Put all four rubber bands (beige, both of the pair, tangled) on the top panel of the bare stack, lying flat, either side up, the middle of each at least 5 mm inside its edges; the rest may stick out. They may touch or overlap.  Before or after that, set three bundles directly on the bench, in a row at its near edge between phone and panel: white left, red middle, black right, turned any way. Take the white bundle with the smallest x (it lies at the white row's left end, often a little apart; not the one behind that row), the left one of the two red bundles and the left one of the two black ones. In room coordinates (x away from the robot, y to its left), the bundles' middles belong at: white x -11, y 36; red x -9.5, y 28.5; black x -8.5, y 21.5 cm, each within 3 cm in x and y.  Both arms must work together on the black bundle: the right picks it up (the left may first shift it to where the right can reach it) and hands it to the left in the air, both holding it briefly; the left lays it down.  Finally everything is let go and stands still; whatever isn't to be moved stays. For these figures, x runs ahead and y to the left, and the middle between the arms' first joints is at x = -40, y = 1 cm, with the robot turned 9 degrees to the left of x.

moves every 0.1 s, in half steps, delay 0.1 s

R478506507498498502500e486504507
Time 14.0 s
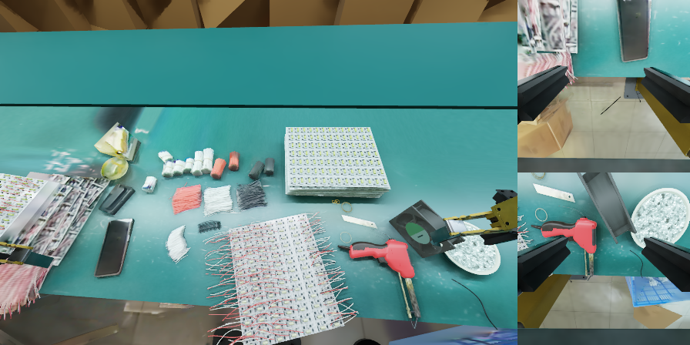C557 R602621280497600501600503496091e634570239 L367622273500600497600500492092e329574251

R430522525496494504500e450508526
R367536543496488506500e405512543
R327538548496482502500e369504553
R322530542500476496500e359490550
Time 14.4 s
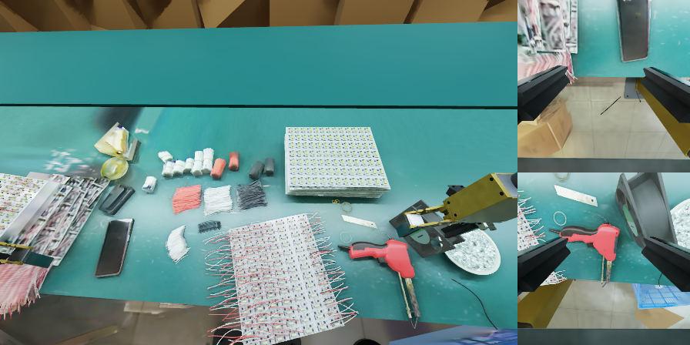C557 R588626285495600498600505499091e625571243 L367622273500600497600500492092e329574251

R348518533503476492500e374482539
R403506519506484494500e417482522
R458496507504492498500e466490508
R494496502
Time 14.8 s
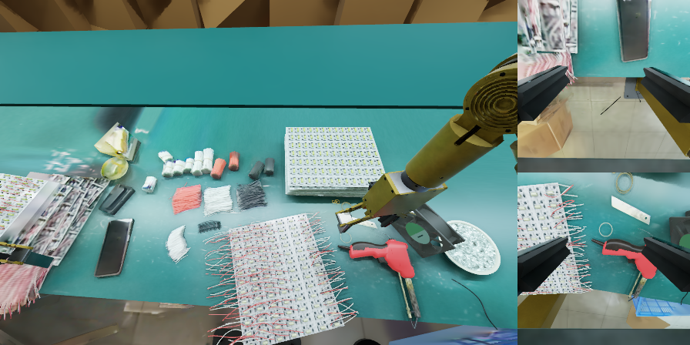C557 R557632291499600499599501514091e601569251 L367622273500600497600500492092e329574251

R504498504
R506498504
R506498502
hold
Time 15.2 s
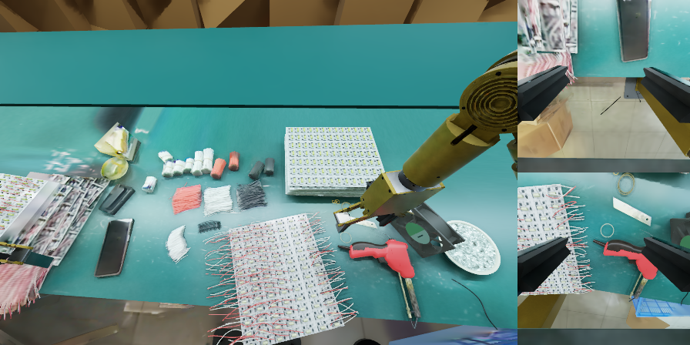C557 R557632291499600499599501514091e600570251 L367622273500600497600500492092e329574251

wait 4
R498532502e500514494
R500602506e506548474
R508658497e511570457
R511638485e511560461
R509566483e505528480
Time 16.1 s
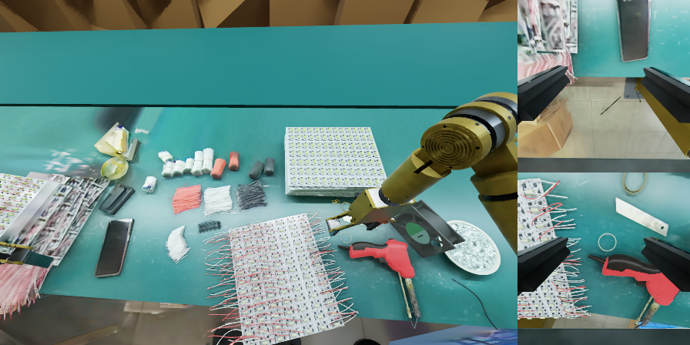C557 R557652293499600500599501514091e602577246 L367622273500600497600500492092e329574251

R503516492
hold
hold
hold
R500500500500500500471
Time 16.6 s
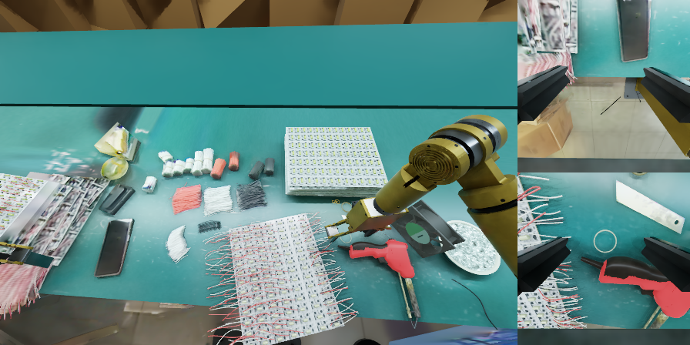C557 R558657292499600500599501514091e602580244 L367622273500600497600500492092e329574251

R500500500500500500471
R500500500500500500479
hold
hold
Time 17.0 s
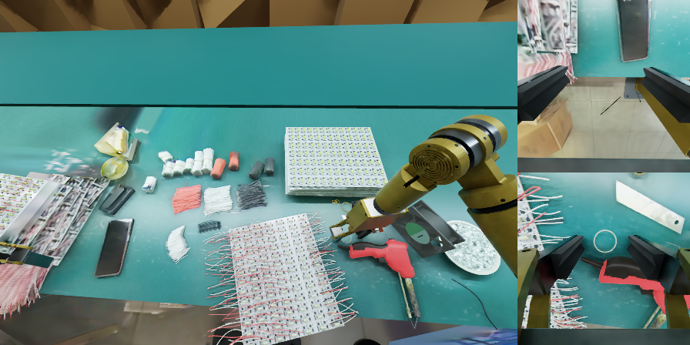C557 R558657292499600500599501514059e602580244 L367622273500600497600500492092e329574251

hold
hold
R500500500500500500486
R500500502500500500486
R500500500500500500490
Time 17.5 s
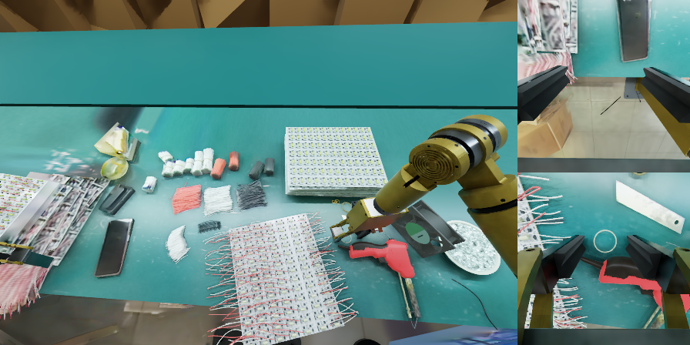C557 R558657292499600499599501514051e602580244 L367622273500600497600500492092e329574251

hold
hold
hold
R500500500500500500487
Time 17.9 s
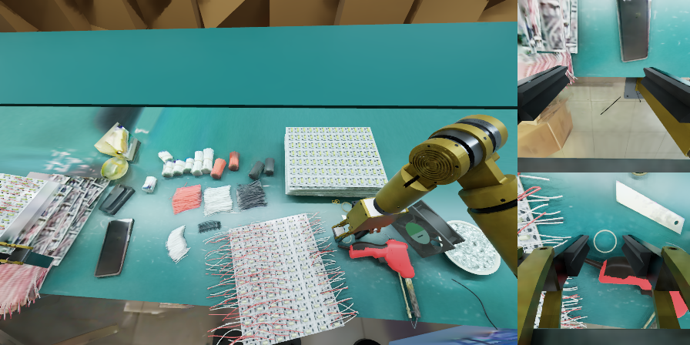C557 R558657292499600500599501514045e602580244 L367622273500600497600500492092e329574251

R500498500500500500487
R500498500500500500480
R500498500500500500488
R500498500500500500482
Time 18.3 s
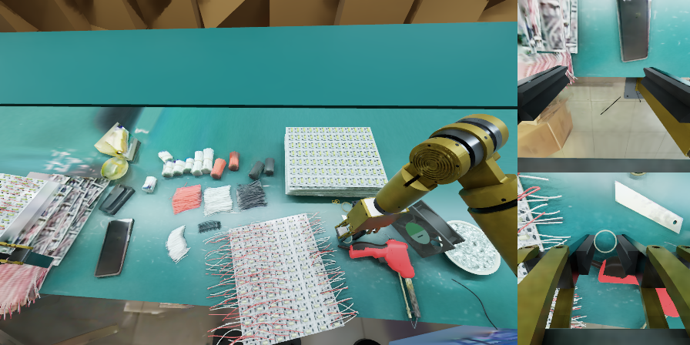C557 R558657292500600499599500514029e602580244 L367622273500600497600500492092e329574251

R500498500500500500488
R498498500500500500482
R498500500500500500488
hold
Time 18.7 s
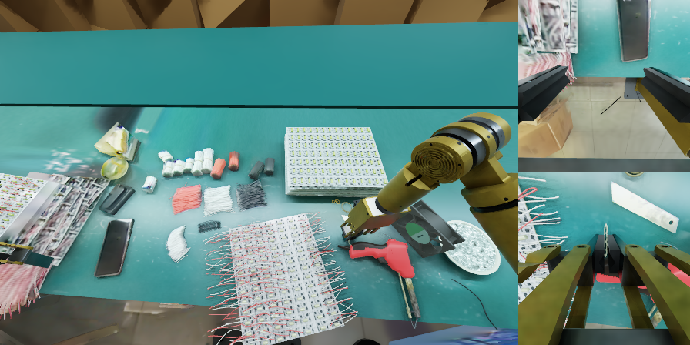C557 R559657292500600500599500514002e603580244 L367622273500600497600500492092e329574251

hold
R500496500
R500494500
hold
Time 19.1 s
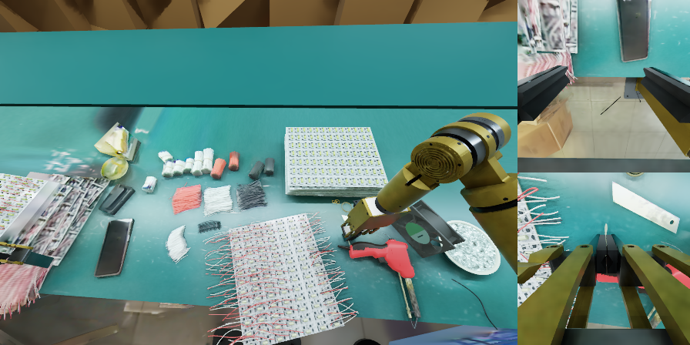C557 R559657292500600499599500514001e603580244 L367622273500600497600500492092e329574251

hold
hold
hold
R501472512e495480514
R503404538e485438541
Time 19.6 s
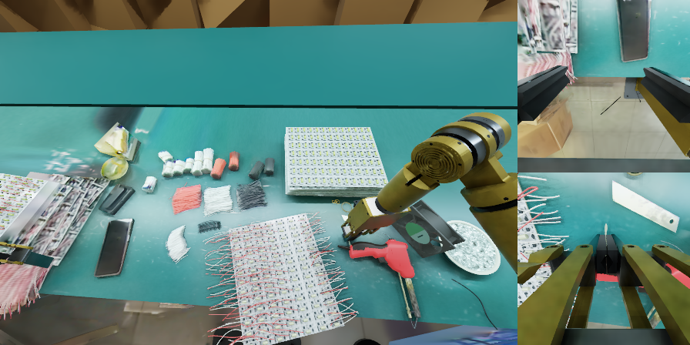C557 R559655292500600499599500514001e602578245 L367622273500600497600500492092e329574251

R502348554e478402558
R497364546e481412545
R496432524e489456521
R498482506
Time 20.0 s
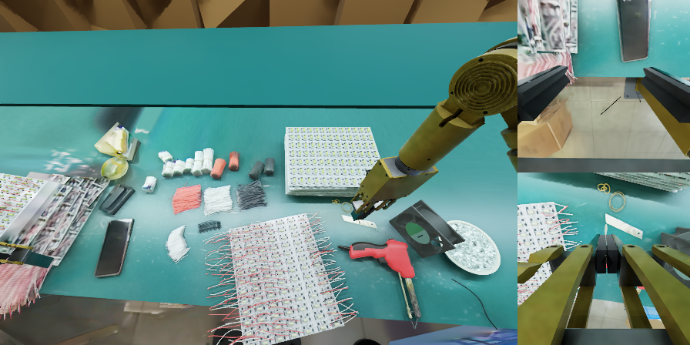C557 R560632300500600499599500513001e599565253 L367622273500600497600500492092e329574251

hold
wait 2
R496502524504502502500e494500500
R488506581516510505499e480500501
R488508641530520506499e468500502
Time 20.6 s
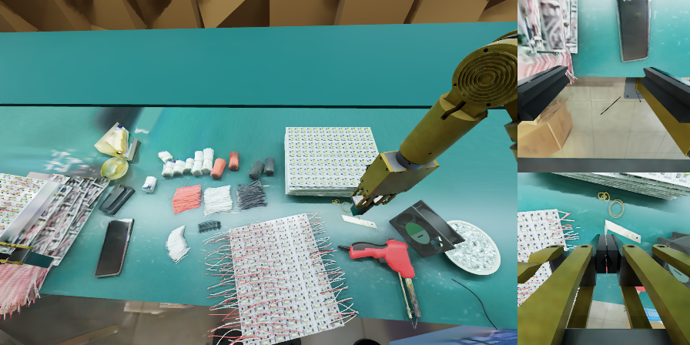C557 R559632305499600503599500512001e598564254 L367622273500600497600500492092e329574251

R500508668536522504499e458500503
R513508659534518500499e456500501
R519508625528514498499e462502501
R513506573516508499500e476502500
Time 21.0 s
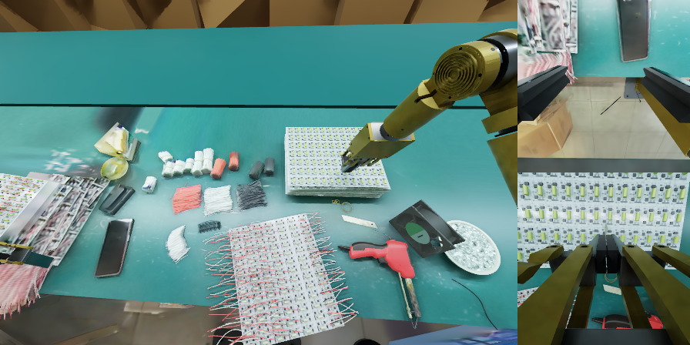C557 R561633339501596529600500497001e591563254 L367622273500600497600500492092e329574251

R504504524e490502499
hold
hold
hold
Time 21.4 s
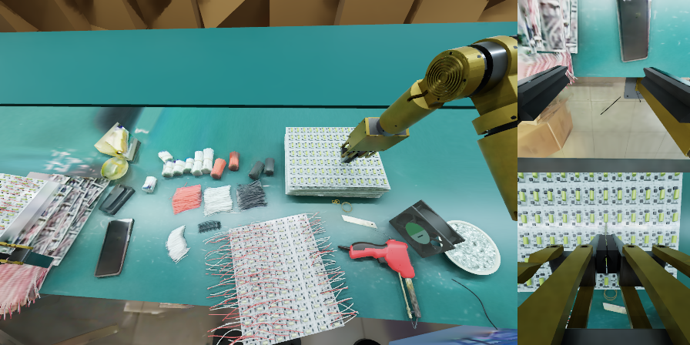C557 R562633345502594533600500495001e588564254 L367622273500600497600500492092e329574251

hold
R500508500
R498512500
R500514498
R500510500
R500504500500500500514
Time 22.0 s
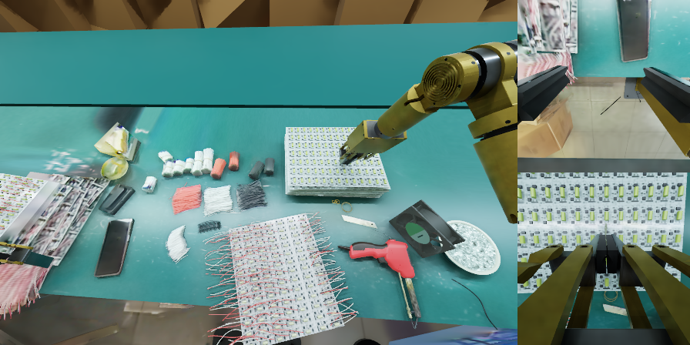C557 R562635345502594533600500495001e588565254 L367622273500600497600500492092e329574251

R500500498500500500508
R500498500500500500511
R500498500500500500505
R500498500500500500513
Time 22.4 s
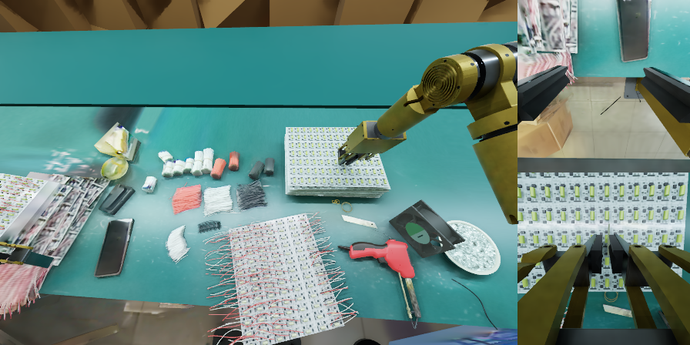C557 R562636345502594533600500495010e588565254 L367622273500600497600500492092e329574251

R500498500500500500510
R500498500500500500517
R500498500500500500512
R500498500500500500522
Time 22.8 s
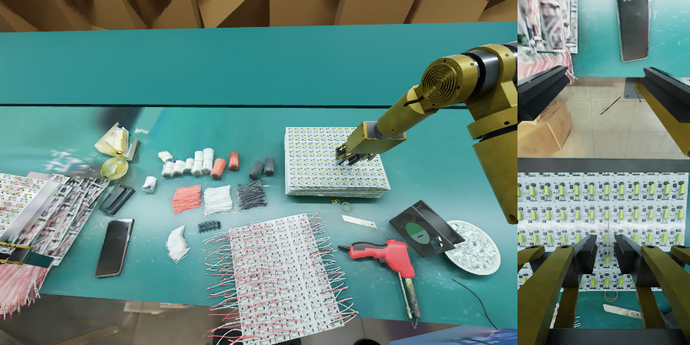C557 R562636345502594533600500495026e588565254 L367622273500600497600500492092e329574251

R500498500500500500516
R500486500500500500527
R500474500500500500519
R500468502502500500512
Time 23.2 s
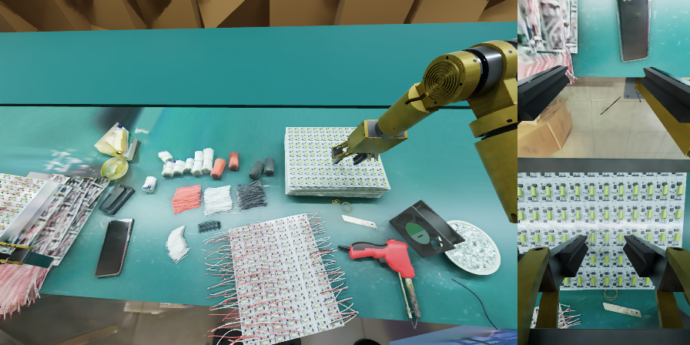C557 R562634345502594533600500495054e588564254 L367622273500600497600500492092e329574251

R500480502
R500494502
hold
hold
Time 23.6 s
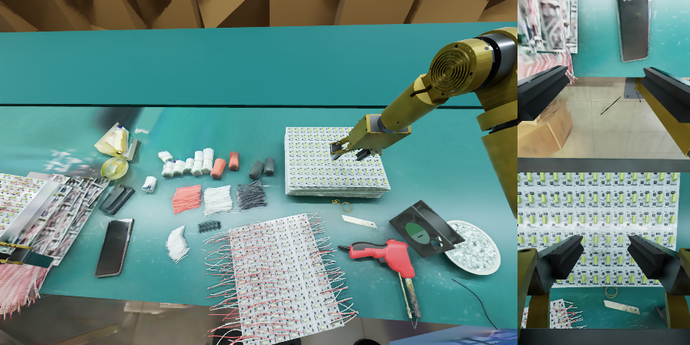C557 R562631345501594534600500496060e588563255 L367622273500600497600500492092e329574251

hold
R504512464486496499500e504490504
R510530385460488499500e515474509
R519526332442484500500e525466512
R525508362452488499500e521470509
R514496443480496499500e510486505
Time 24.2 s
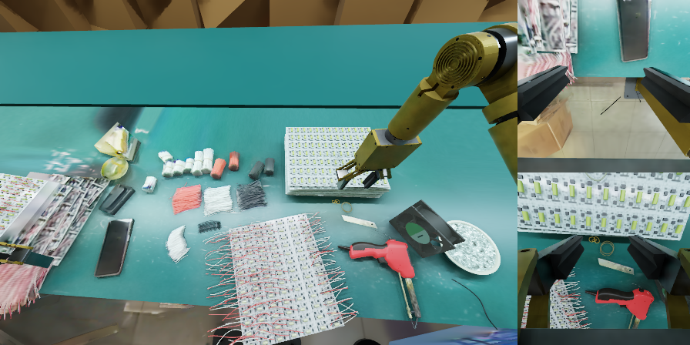C557 R563636320500600504600500505060e590559256 L367622273500600497600500492092e329574251

R503498492
hold
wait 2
R498526502e502514496
R496588504e497538486
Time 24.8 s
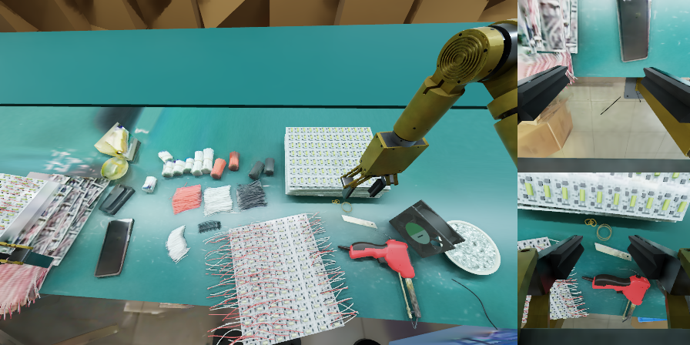C557 R565636316500600499600500505060e591558256 L367622273500600497600500492092e329574251

R498636496e494558478
R499618484e497554480
R501556484e501528488
R500514494
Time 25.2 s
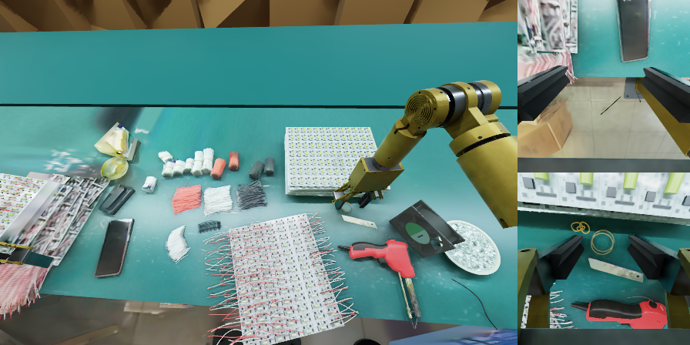C557 R565656316500600499600500505060e590565254 L367622273500600497600500492092e329574251

hold
hold
hold
hold
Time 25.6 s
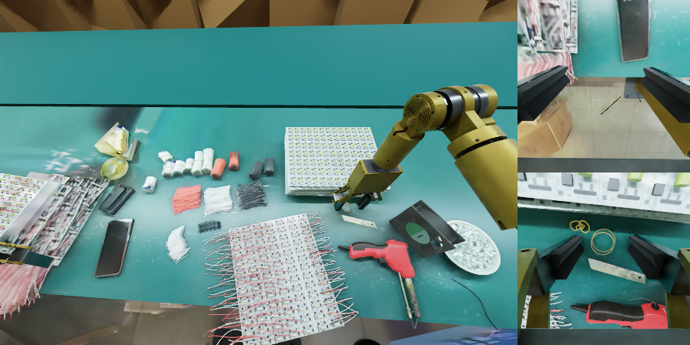C557 R565658315500600499600500505060e590565254 L367622273500600497600500492092e329574251

R498500500
R496500498
R494500498
R496500500
R498500500500500500485
R500500500500500500485
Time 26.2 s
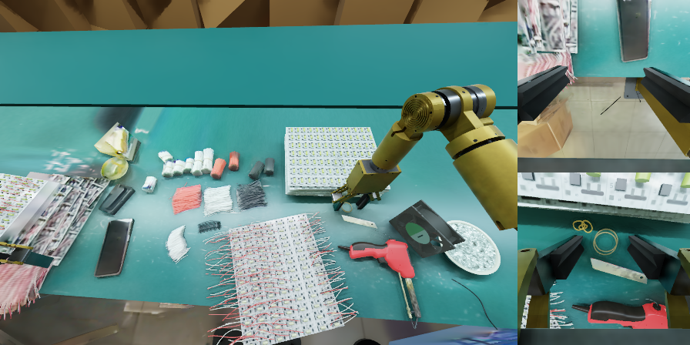C557 R564658315500600499600500506058e589565253 L367622273500600497600500492092e329574251

R500500500500500500489
hold
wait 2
R500500500500500500487
R500500500500500500487
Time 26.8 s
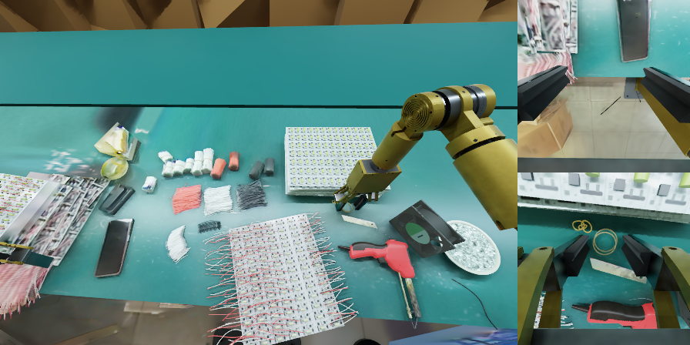C557 R564658315500600499600500506046e589565254 L367622273500600497600500492092e329574251

R500498500500500500480
R500498500500500502488
R500498500500500500482
R502498500500500500487
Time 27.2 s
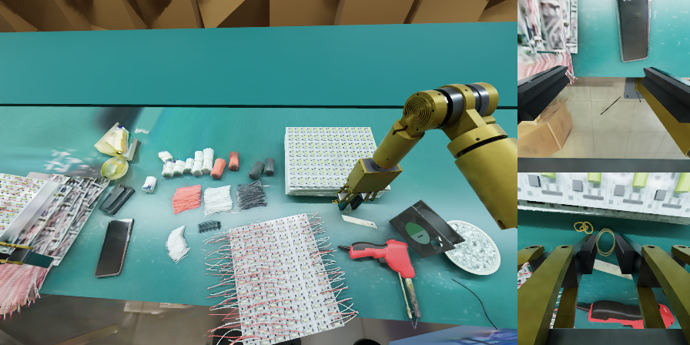C557 R564657316500600499600500505024e590565254 L367622273500600497600500492092e329574251

R500498500500500500481
R500500500500500500487
R500500500500500500495
hold
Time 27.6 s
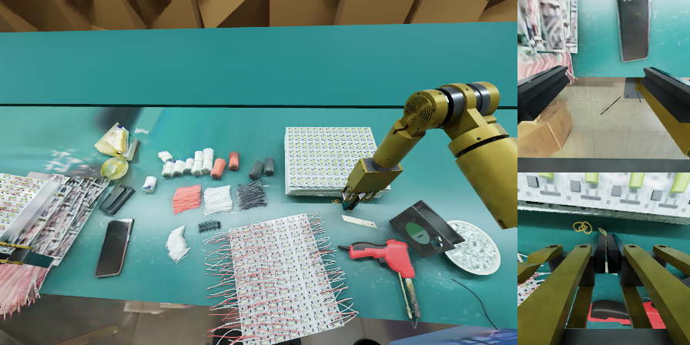C557 R564657316500600499600500505002e590565254 L367622273500600497600500492092e329574251

R500496500
R500496500
hold
hold
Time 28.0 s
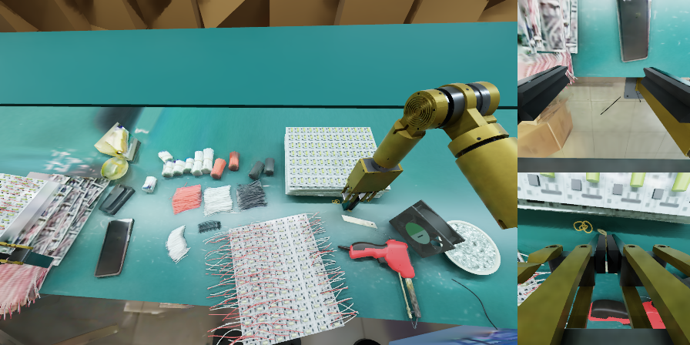C557 R564656316500600499600500505002e590564254 L367622273500600497600500492092e329574251

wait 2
R503460510e501478510
R508388526e500428526
R506370534e498414528
R504424524e501452514
R501478508
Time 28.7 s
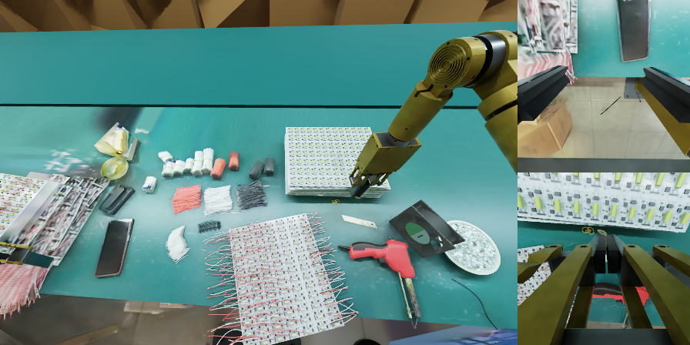C557 R565639319500600499600500505002e589554257 L367622273500600497600500492092e329574251

hold
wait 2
R514500535512504499499e516506499
R541494605536514498499e548516495
R560484642550518499499e572520491
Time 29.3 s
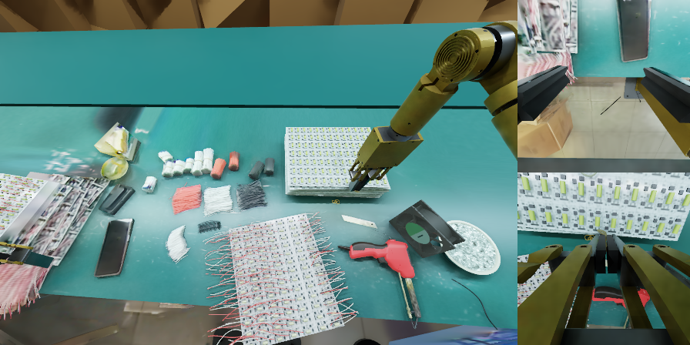C557 R566637326500600507600500503002e591553257 L367622273500600497600500492092e329574251

R549484605540510499499e563516490
R529496540516504497499e532508494
R510502505
hold
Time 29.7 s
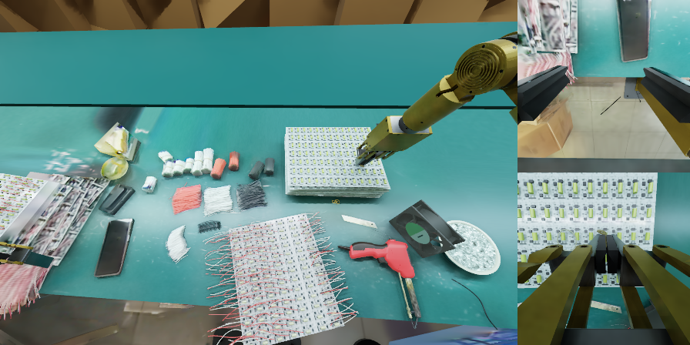C557 R574635344502596528600499495001e601556256 L367622273500600497600500492092e329574251

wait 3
R500504500
R500506500
R500504500500500500514
R500502500500500500508
R500500500500500500511
